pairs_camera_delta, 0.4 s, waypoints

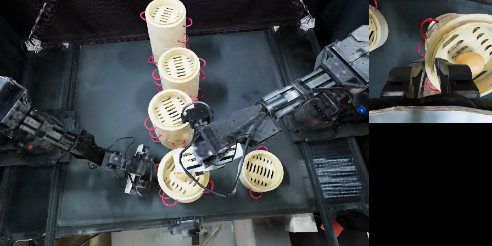R 52 110 582, 0 37 93, -97 23 -9, 13. L -68 175 740, 85 36 39, 22 -91 36, 42. Camera 778, -2 -37 -93

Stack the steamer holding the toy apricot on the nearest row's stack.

R: position x=+0 y=+1 z=+7 rotation rx=+0.5 ry=+0.7 rz=-0.2 grip=-13 | L: position x=+0 y=+0 z=+0 rotation rx=-0.1 ry=+0.0 rz=+0.0 grip=-42
